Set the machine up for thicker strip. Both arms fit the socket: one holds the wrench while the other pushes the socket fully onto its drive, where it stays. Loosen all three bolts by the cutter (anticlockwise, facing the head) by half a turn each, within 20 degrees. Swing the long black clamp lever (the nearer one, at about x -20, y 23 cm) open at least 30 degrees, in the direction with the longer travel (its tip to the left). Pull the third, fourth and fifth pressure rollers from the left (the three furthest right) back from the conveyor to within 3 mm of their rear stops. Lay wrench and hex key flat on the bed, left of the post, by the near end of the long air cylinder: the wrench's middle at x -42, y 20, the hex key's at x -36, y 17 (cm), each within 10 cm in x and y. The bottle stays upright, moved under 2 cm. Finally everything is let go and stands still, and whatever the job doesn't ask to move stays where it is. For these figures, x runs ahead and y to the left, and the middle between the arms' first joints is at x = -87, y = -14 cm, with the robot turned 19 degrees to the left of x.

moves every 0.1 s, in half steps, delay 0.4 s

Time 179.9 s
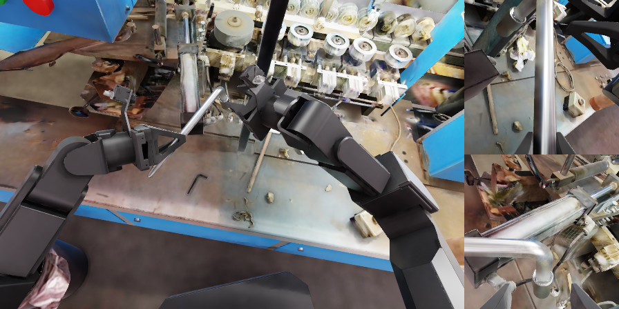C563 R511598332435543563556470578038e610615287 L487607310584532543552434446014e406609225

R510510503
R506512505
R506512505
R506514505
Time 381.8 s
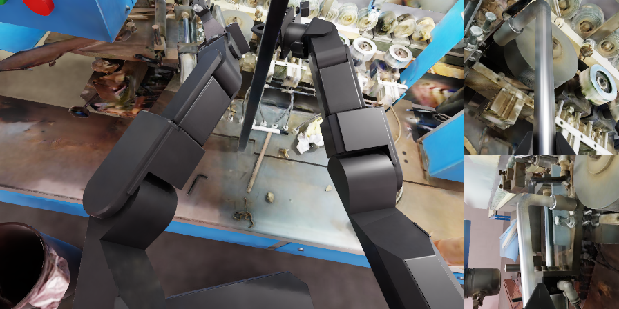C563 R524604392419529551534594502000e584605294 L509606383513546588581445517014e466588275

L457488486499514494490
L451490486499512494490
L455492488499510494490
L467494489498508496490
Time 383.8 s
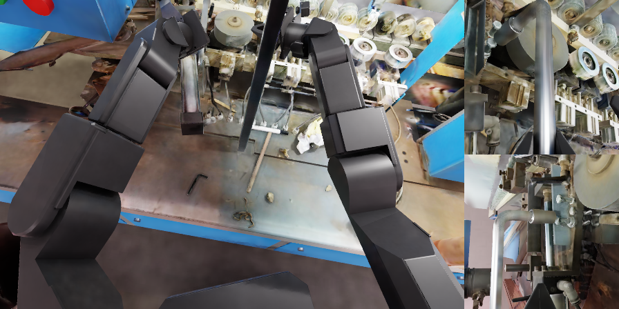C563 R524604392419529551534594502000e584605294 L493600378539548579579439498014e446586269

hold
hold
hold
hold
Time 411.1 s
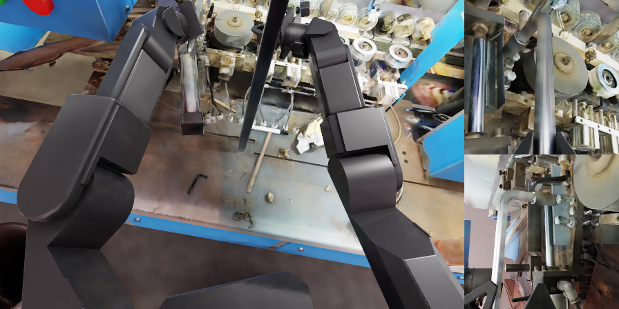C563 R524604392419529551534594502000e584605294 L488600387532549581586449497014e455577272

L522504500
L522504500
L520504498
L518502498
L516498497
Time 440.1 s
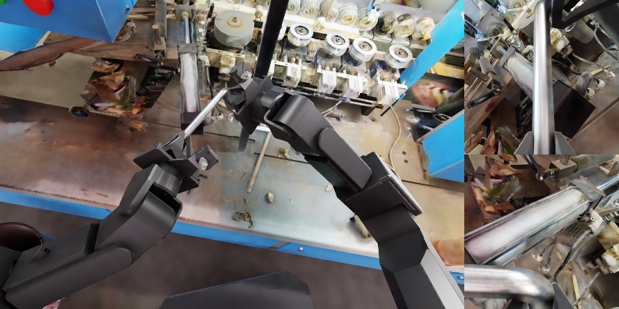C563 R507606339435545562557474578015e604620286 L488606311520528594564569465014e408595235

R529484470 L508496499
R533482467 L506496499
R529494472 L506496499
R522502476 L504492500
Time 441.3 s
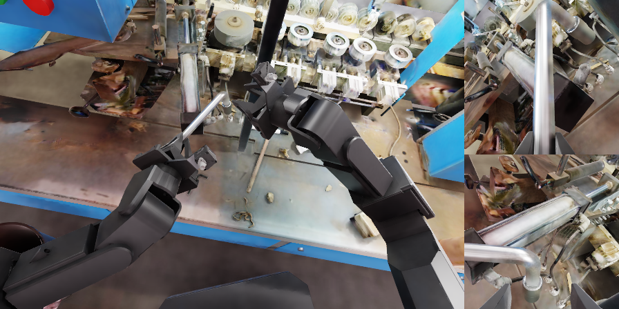C563 R514597332434542563557473578038e610619285 L487608311519530593564569465014e408595234

R504524496494500497500
R506526497494500497500
R506524497494500497500
R504524496
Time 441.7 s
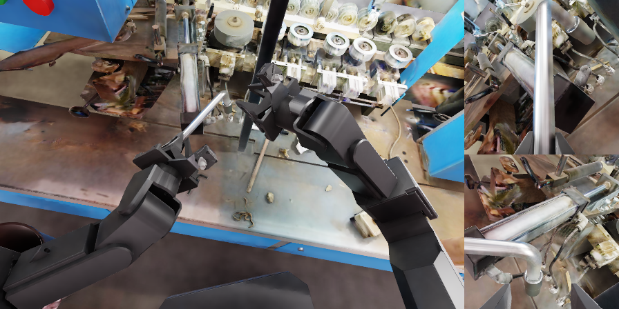C563 R516596330434541563557473578038e612619285 L487607311519530593564569465014e408595235

R502518498
R500508498
hold
hold
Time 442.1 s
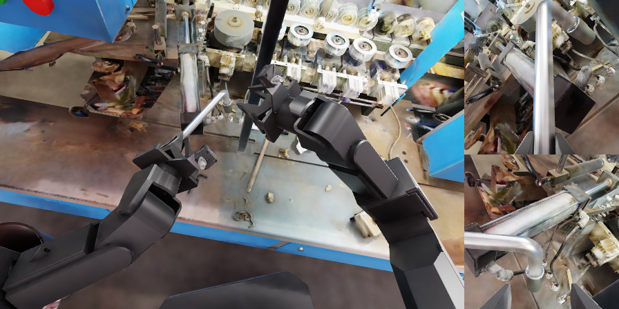C563 R516597330434543562557474578038e612619284 L487607311519530594564569465014e408595235

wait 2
R530508501493504507493
R558510503487506515493
R576512509487510515495
R576506509487510515491 L490472503493498507490
R568502502486508519491 L478446504489494513490
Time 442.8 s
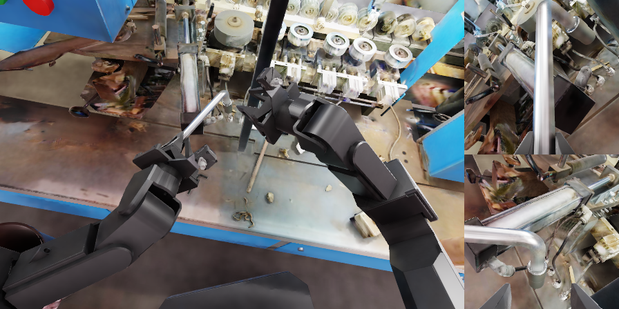C563 R517599330434544561557476579037e614620283 L487607311519530594564569465014e408595235

R570504504488510517500 L471418511495492512490
R572506506486510517493 L468426519495488510490
R574504505486508519492 L465448527493486511490
R572504506488510517495 L469456533491484509490
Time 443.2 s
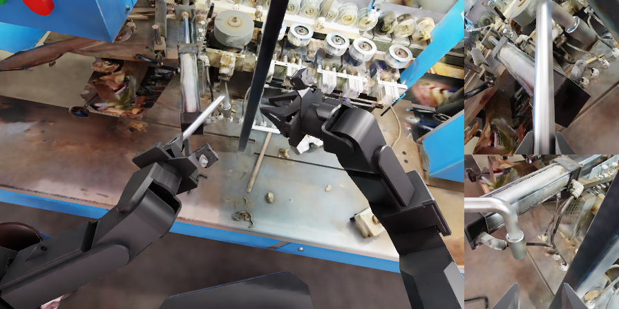C563 R530602330432544559562491578024e623624277 L487606311518536592562569461014e408592235

R575508513486510517494 L478462548493482505490
R571506512482510520494 L486470561496480504490
R561504519487512515500e515518471 L487486555496484504490
R549504531487512515500e501518484 L490498563496482502490
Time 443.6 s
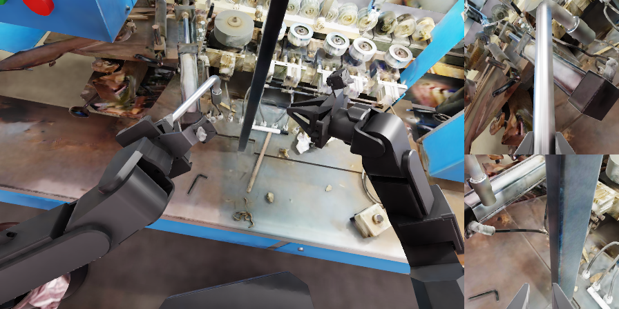C563 R544604331430542558566508574014e632628268 L483592312510542590558571461014e408581236

R543504540480510520500 L487508575496476502490
R533508539482510516500 L492512572498478502490
R522508550480510516493 L492512570498482502490
R509506555478508520493 L485510577498480504490
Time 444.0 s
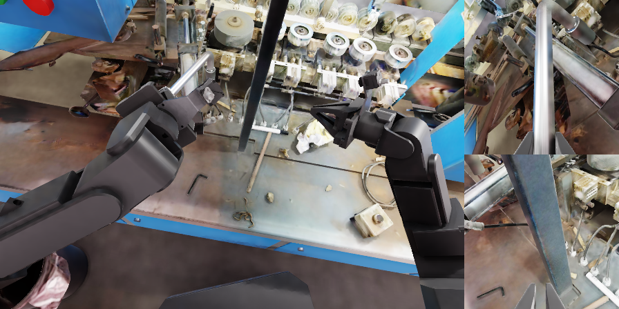C563 R556604331429539558568522570006e638630261 L482586320500544590560572465014e413577242

R507498555482510518500 L484510571498482504490
R500480564484510521500 L484512571500488504490
R489472573482510524500 L479514576501490506490e530486525
R486478567484508519500 L474516566499490506490e526486520
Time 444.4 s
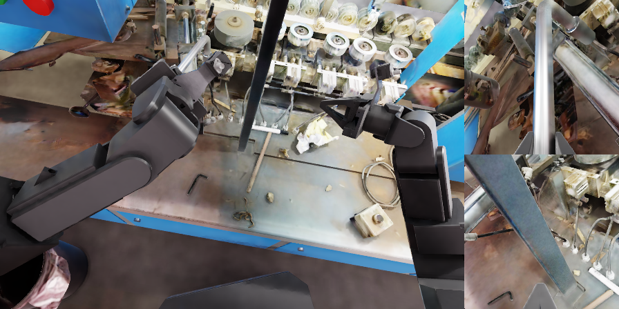C563 R561606337427539556568538563000e637632261 L483587332491544589564571471014e420576250

R482482565484506519500 L474516562497496506490
R481482575480508520500 L474518566497502506490
R480482568482508518500 L472520562
R474480566482506518500 L468522561497500506490
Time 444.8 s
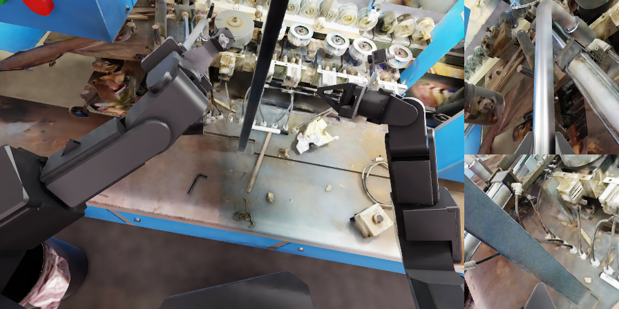C563 R560605347426537556566554553000e631632266 L483588345486543589564572475014e427574256

R473486572478508520500 L472522568499506506490
R472486566482506518500 L469520557498502504490
R462486561482504516500 L465520559497502506490
R462492567480506518500 L466520565499506506490
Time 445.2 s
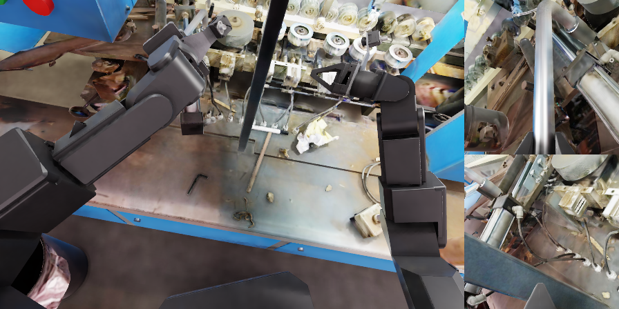C563 R558603358424534555561567543000e623630274 L482589355489542590561575473014e430573259

R461488559482506516500e438472539 L465518559497500506490
R449492550485504515500 L465520551497496506490
R447494553485506515500 L469518549500498504490e527506516
R449494552485506513500 L472518544500498504490e525508516
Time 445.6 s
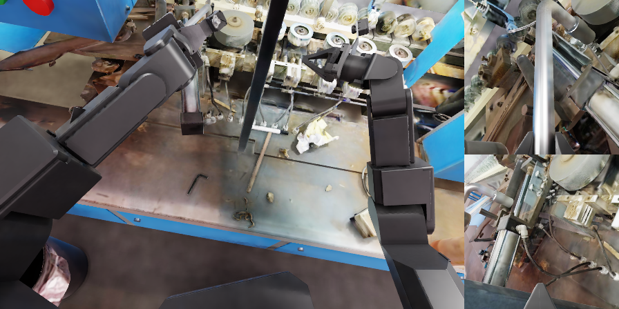C563 R553603369422533554554578531000e614626280 L481592366496541591556576468014e434573261

R444490547485504513500 L475522536
R442494545485504515500 L475528532498494502490
R440496543485504513500 L475530530498494504490
R457496526489502509500 L480526520498494504490
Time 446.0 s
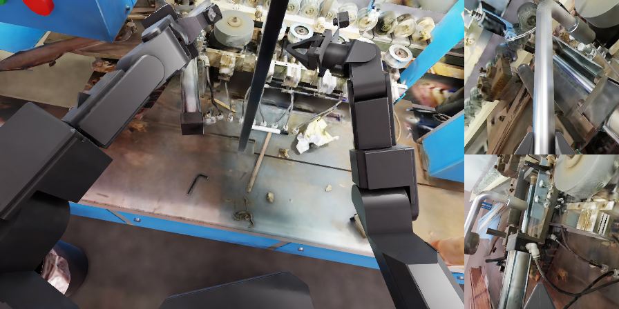C563 R544603378421531552547586521000e603622286 L479594375499541591553578466014e439572264

R466492523491500507500 L479522510496494504490
R470490523491502507500 L480520504498496504490
R468488525491502507500 L480518504
R460484517495500508500 L482518502
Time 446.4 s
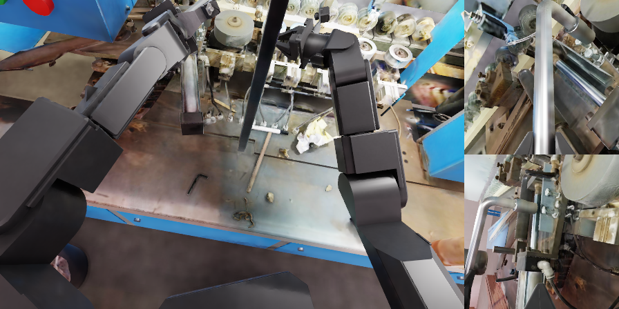C563 R534604385420530552541590512000e594616290 L479595380499541591554577466014e443573267

R471490515493500505500 L482518502498496504490
R477492512494500503500 L484516503
R479488512496502504500 L486508503
R475484510497500506500 L492500501
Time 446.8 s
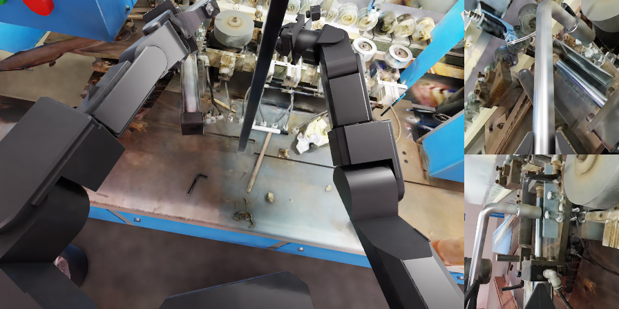C563 R530605389419529552538592507000e590611292 L478596380499541591553577466014e444573267

R473484510497498506500 L496500500
R477486510
R483484507
R486484503
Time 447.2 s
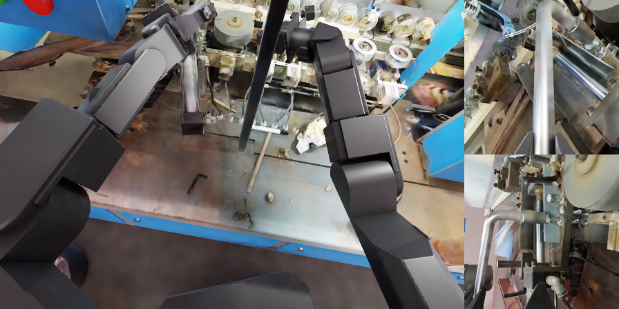C563 R527606391419529551536593504000e587608293 L477598381497542591553578466014e444574267

R488486501
R488484501
R490484501
R496490502
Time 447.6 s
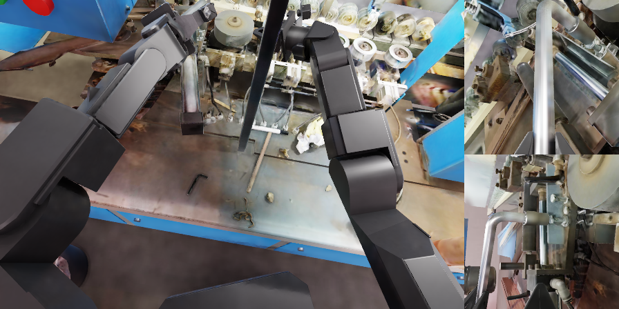C563 R525606392419529551535594503000e585606294 L477598381497542591553578466014e444574267

hold
hold
hold
hold
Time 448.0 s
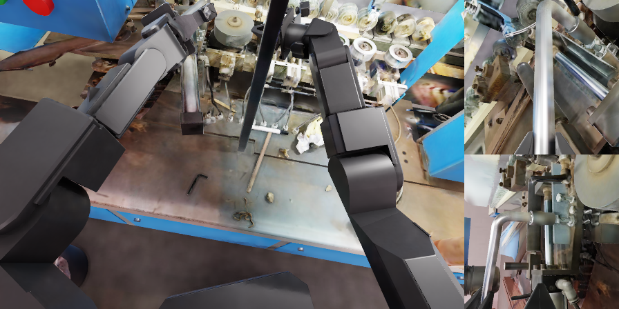C563 R524604392419528551535594503000e585605294 L477598381497542591553578466014e444574267

hold
L502500500498496502490
L506502501496494502490
L514502503498496502490
L518502504
L518502502
L512504501
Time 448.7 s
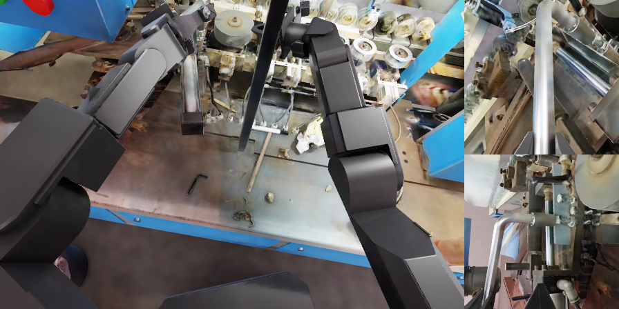C563 R524604392419528551534594503000e585604295 L475599381494543590553578466014e444574267

L510504501
L508506501
L506506501
L502508500
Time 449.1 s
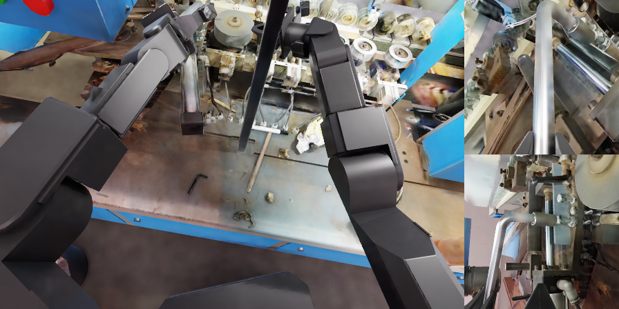C563 R524604392419528551534594503000e585604295 L475599381492543590553578467014e445574268

L502508500
L500508502
L500508502
L498508502
L498508502
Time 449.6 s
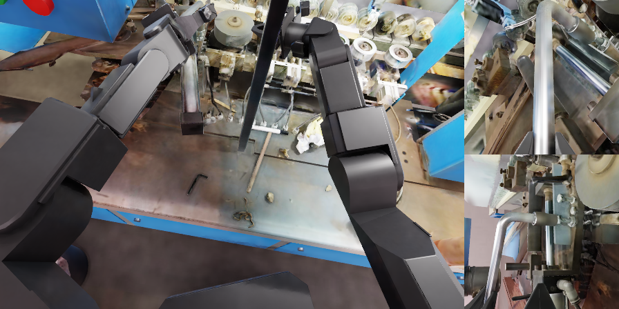C563 R524604392419528551534594503000e585604295 L476599381493543590553578467014e445574268

L498506500
L500506500
L500506500
L500506500
L500506500
L500506500
L500506500
L500506500
L500506500
hold
L502502500
hold
L504502500
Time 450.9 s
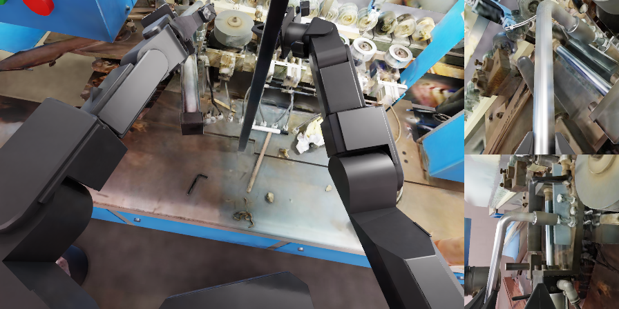C563 R524604392419528551534594503000e585604295 L475599381493543590553578467014e445574268

L506500499
L508500499
L510500497
L512500497
L514500497
L516500497
L518500498
L516498497
L516498497
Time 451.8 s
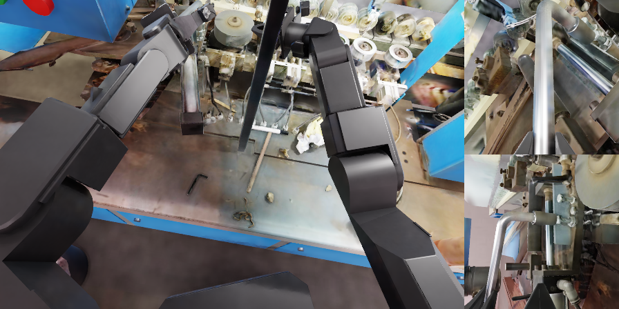C563 R524604392419528551534594503000e585604295 L475599381492543590553578468014e445574268

L516498497
L516498497
L514498499
L512500499
L512500499
L510498499
L510498499
L506500499
hold
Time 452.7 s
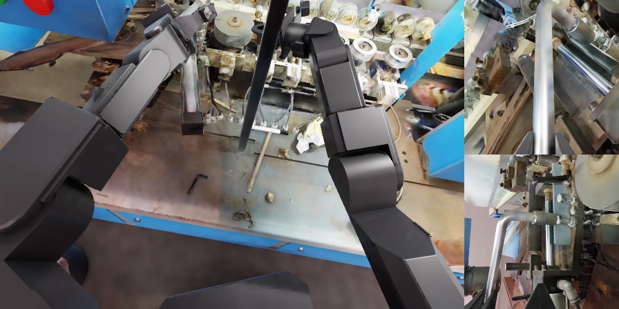C563 R524604392419528551534594503000e585604295 L476599381492543590553578468014e445574268

hold
L500492500
L500492500
L504494500500498500490
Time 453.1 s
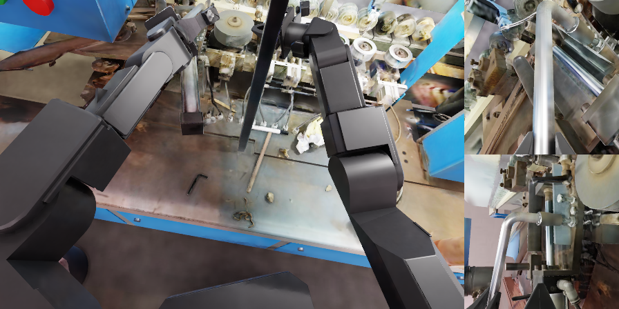C563 R524604392419528551534594503000e585604295 L477601381493544590553578467014e446575268

L506496499500496500490
L514498497500492498490
L518500496502488498490
L521504494502486496490
L519506494503484494490
L516504495501488494490
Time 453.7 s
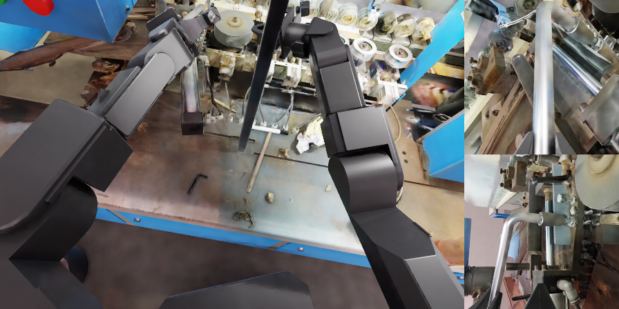C563 R524604392419528551534594503000e585604295 L477601381491544589554578468014e446575269

L518502496501488494490
L519502494501482492490
L520502496503484492490
L518502496501484490490
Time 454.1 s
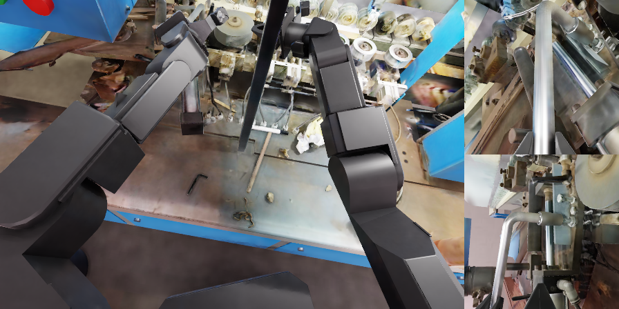C563 R524604392419528551534594503000e585604295 L480601379482543589558577474014e449577270

L518504496501482488490
L518502498501484490490
L518502500499482490490
L518502500499480488490
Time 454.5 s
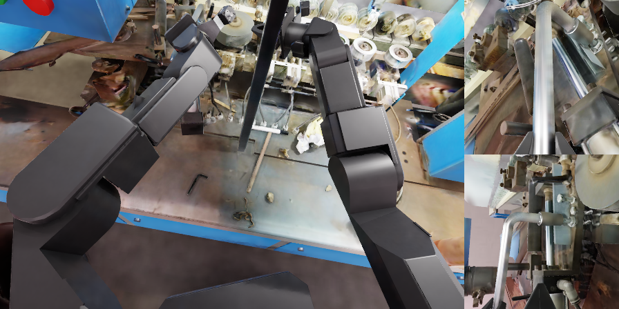C563 R524604392419528551534594503000e585604295 L483602378474543586564575482014e453578272

L516502499499484490490
L512502501499486490490
L514502501499482488490
L512502501499486490490
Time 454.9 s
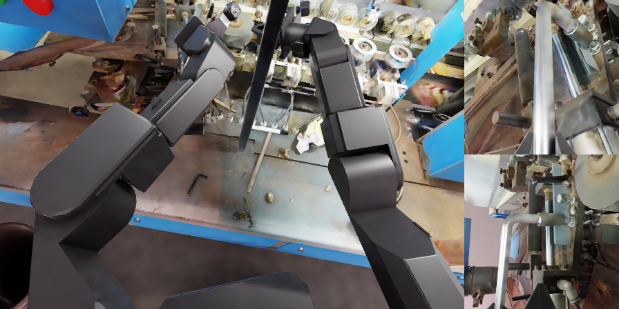C563 R524604392419528551534594503000e585604295 L486602377466544583570570491014e458579273

L510502503497490492490
L506502501497488490490
L510500501497488490490
L506500503497492494490
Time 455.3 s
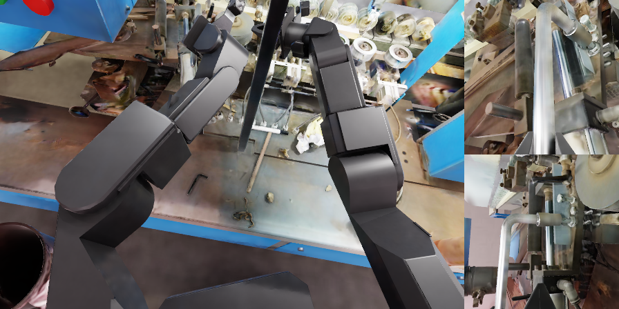C563 R524604392419528551534594503000e585604295 L489602377461547579575566499013e464580275

L502500502498496496490
hold
hold
hold
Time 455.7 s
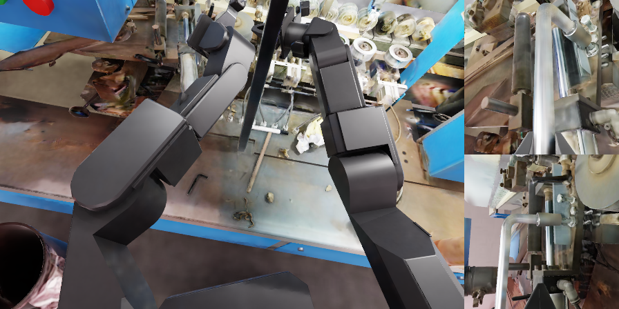C563 R524604392419528551534594503000e585604295 L490602377458549576578563503013e468580276

L496502500
L496500502498502498490
L492500501500506500490
L488498501500506500490
L488498499500506500490
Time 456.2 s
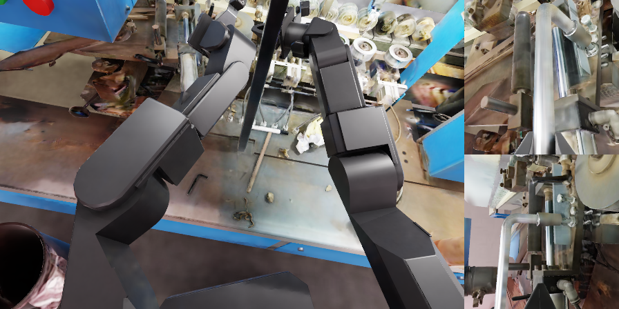C563 R524604392419528551534594503000e585604295 L490602377457549576578562504013e469579276

L488498497500506500490
L488496499500506500490
L488496499500506500490
L490490501
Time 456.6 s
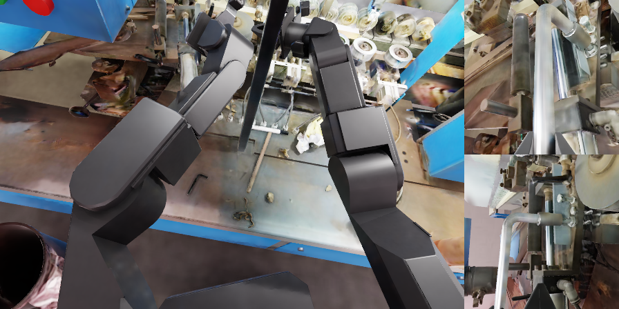C563 R524604392419528551534594503000e585604295 L490602378459549577578562501013e468579276

L492486501500502502490
L494480499
L494474501502500504490
L496470502
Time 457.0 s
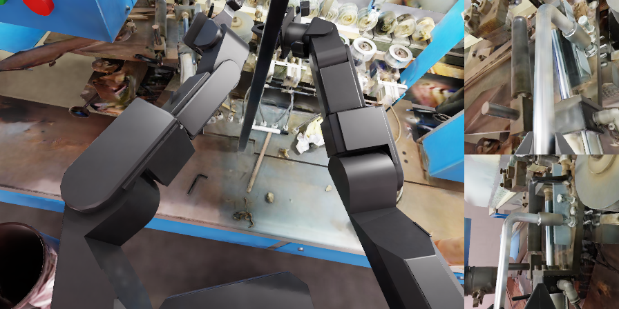C563 R524604392419528551534594503000e585604295 L489602378462550578578563498013e465579275

L496468502502500504490
L498478502
L496486502
L494492501
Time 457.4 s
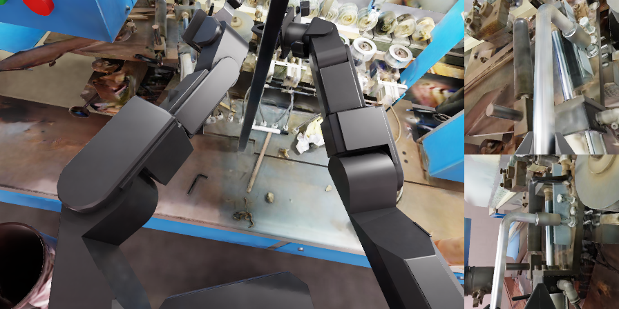C563 R524604392419528551534594503000e585604295 L489600378462550578577564497013e465578275

L492494501
L492494501
L490494501
L492494501
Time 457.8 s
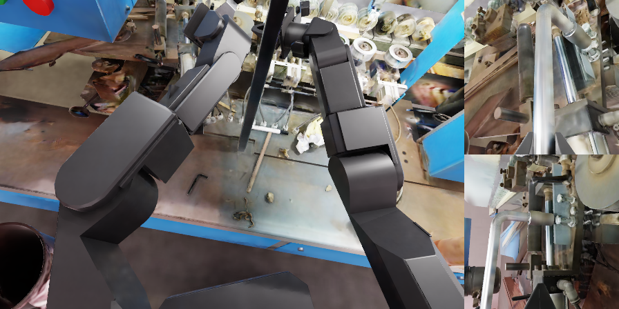C563 R524604392419528551534594503000e585604295 L490597378462549578576565496013e465576275

L492494501
L494496501
L494498501
L494500501
L494500501
L496500500
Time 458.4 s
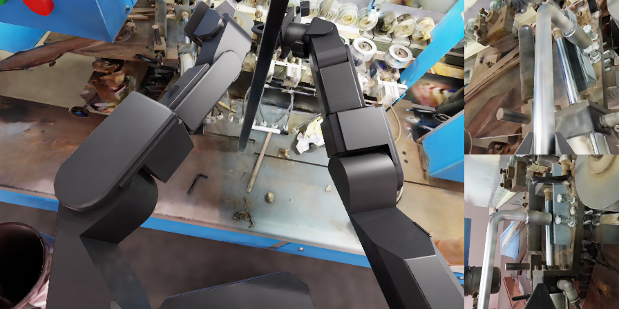C563 R524604392419528551534594503000e585604295 L490596378462549579576565497013e465576275

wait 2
L491500509500508504490
L484500517501518508490
L470500519503518508490
L456502518503516508490
L460502519501518508490
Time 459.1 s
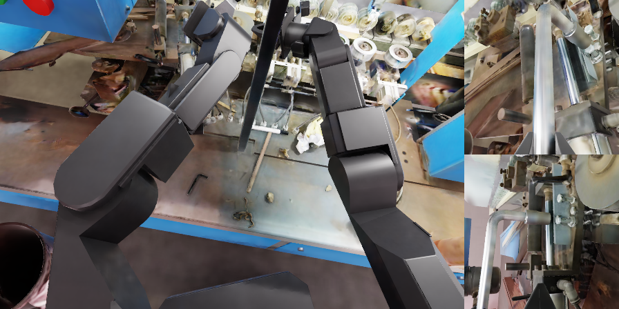C563 R524604392419528551534594503000e585604295 L490596378463548579576565495013e465576275

L468502519501520508490
L475498512502510504490
L473500510502506504490
L479502512502510504490
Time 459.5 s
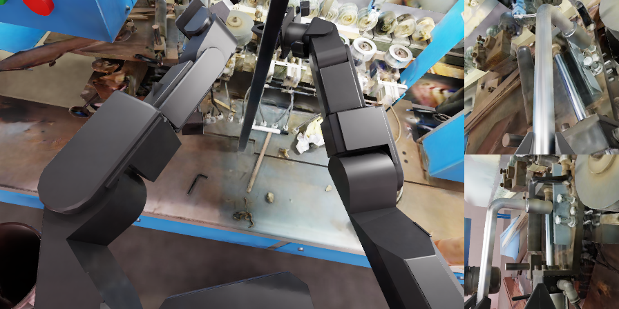C563 R524604392419528551534594503000e585604295 L487596382473545585570570485013e461575274

L477502510502508504490
L475504510502504504490
L477506510500504504490
L481504506
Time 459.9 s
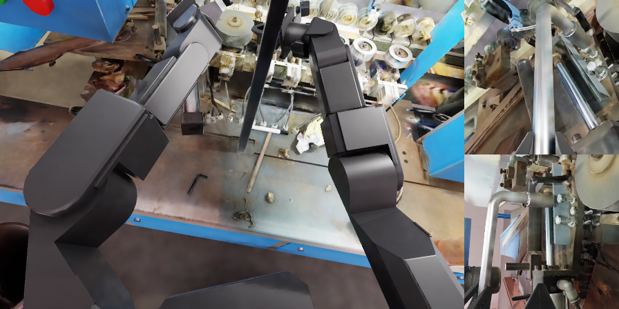C563 R524604392419528551534594503000e585604295 L485596385482543588565573478013e458575273

L483504507
L491506507502502502490
L495508506
L496506502
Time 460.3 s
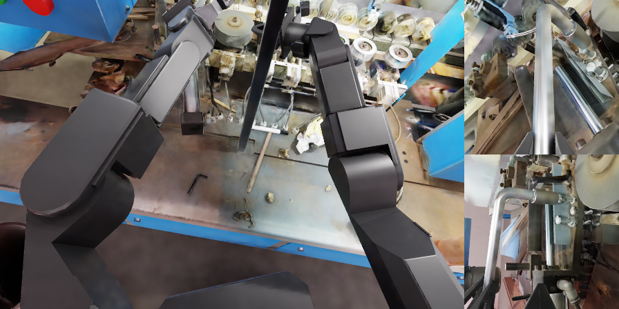C563 R524604392419528551534594503000e585604295 L484598387486543589562574474013e458574273

L498506500
L500504500
L500504500
L500504500
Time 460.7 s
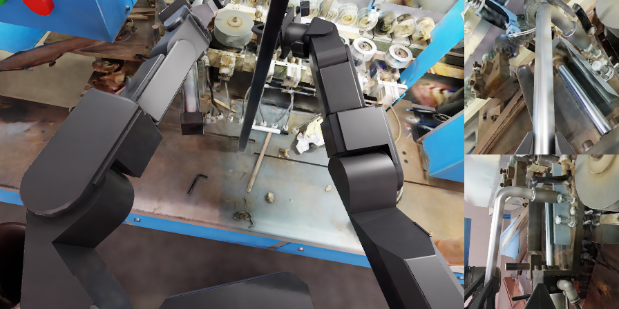C563 R524604392419528551534594503000e585604295 L482598388486542590562574475013e458574273

L500506500
L500506500
L500506500
L500506500
hold
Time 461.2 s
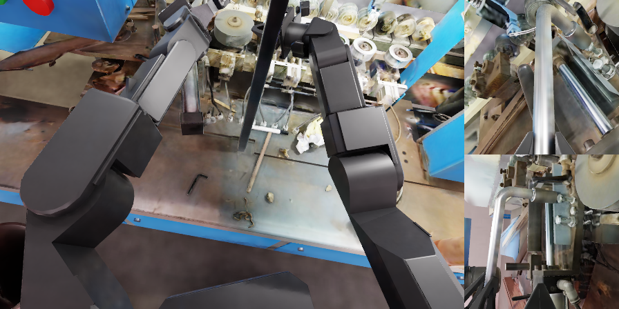C563 R524604392419528551534594503000e585604295 L482598388486542590561575475013e458574273

hold
hold
hold
L502502500
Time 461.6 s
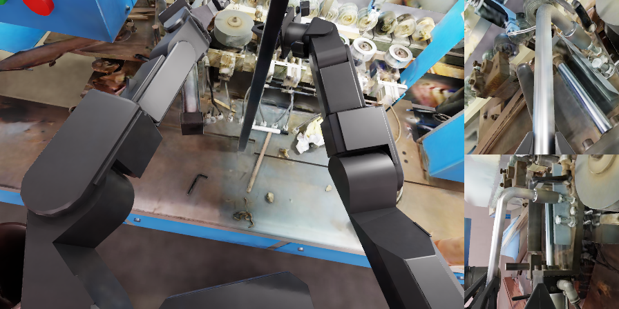C563 R524604392419528551534594503000e585604295 L482599388486542590561575475013e458575273

L504504500
L506506499
L506508499
L508506499
L508508501
L506508499
L506510499
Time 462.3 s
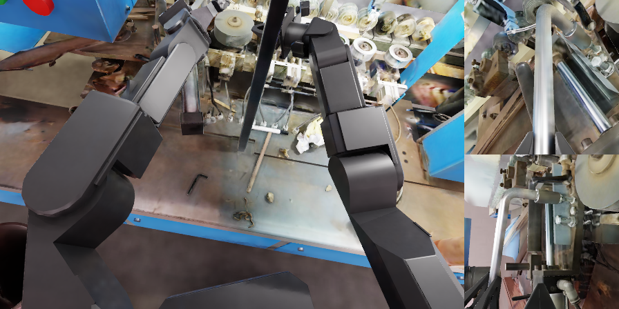C563 R524604392419528551534594503000e585604295 L481600388485542590561575475013e458575273

L504508498
L502508498
L502508498
L500510498
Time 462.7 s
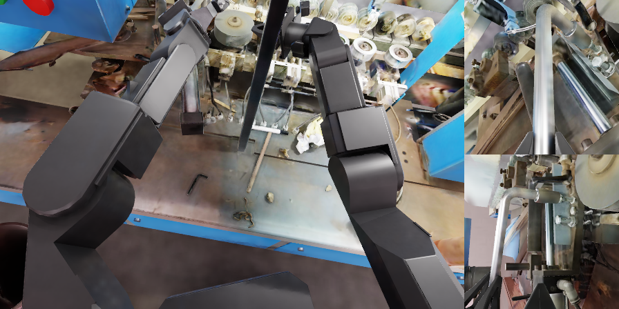C563 R524604392419528551534594503000e585604295 L481600388485541590561575475013e458575273

L500510500
L500510500
L498508498
L498508498
L500508498
L500508498
L500506498
L500504498
L498504500
L500502500
L500502500
L502502498
L502500498
L504498496
L504496496
L506490499
L506490499
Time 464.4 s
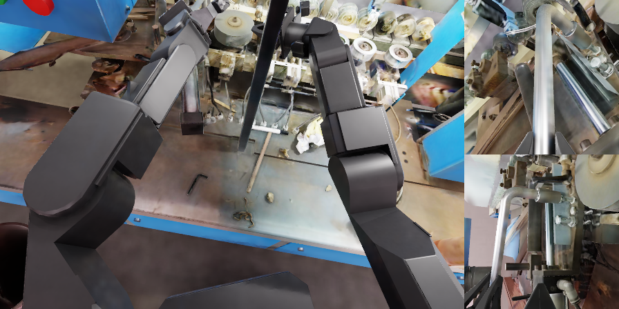C563 R524604392419528551534594503000e585604295 L482601388486542590561575475013e458576273

L506490499
L506490499
L506490499
L506490499
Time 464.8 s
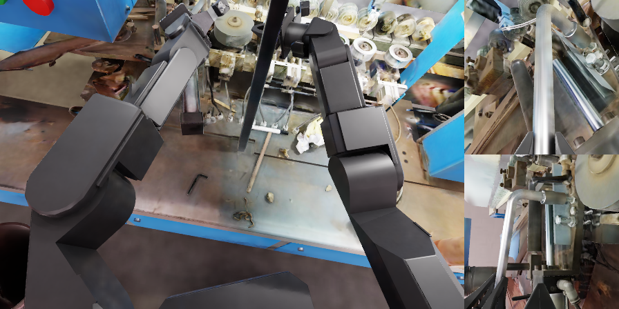C563 R524604392419528551534594503000e585604295 L482602387485542589562575475013e458577273

L506492499
L506492499
L506492499
L506492499
L506492499
L506492499
L506492499
L506492499
L508494499500500500490
L510496499500496500490
L514498497502490498490
L518500498502486496490
L520502496503484492490
L520502496503480490490
L516500497501486492490
L516498497501484490490
